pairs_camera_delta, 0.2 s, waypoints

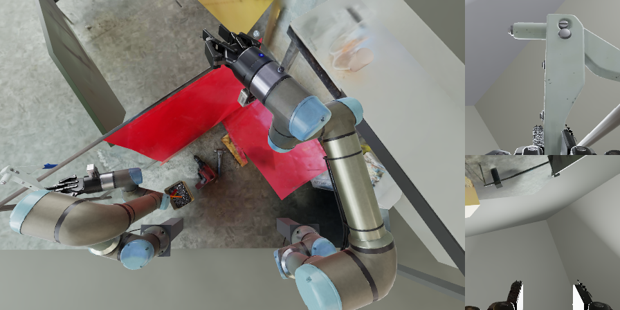R -42 -284 458, -62 -73 29, -76 47 -44, 44. L -691 137 730, -87 13 -48, -47 -56 68, 16. Camera 1568, 2 -15 -99

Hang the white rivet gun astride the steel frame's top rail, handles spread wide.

R: position x=+0 y=+0 z=+0 grip=-1 | L: position x=+1 y=+2 z=+7 rotation rx=-0.1 ry=-0.1 rz=+0.1 grip=-16
